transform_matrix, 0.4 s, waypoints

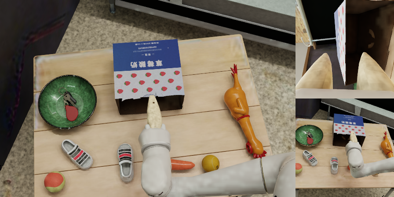R 633 -46 142, 96 -9 -25, -24 6 -97, 69. Camera 199 44 1253, 38 -7 -92, -18 -98 0
matrix: -0.105 -0.245 0.964 0.633 -0.994 0.055 -0.094 -0.046 -0.030 -0.968 -0.249 0.142; gripper: 0.069

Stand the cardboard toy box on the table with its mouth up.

matrix: -0.105 -0.141 0.984 0.703 -0.994 0.048 -0.099 -0.053 -0.034 -0.989 -0.145 0.130; gripper: 0.070
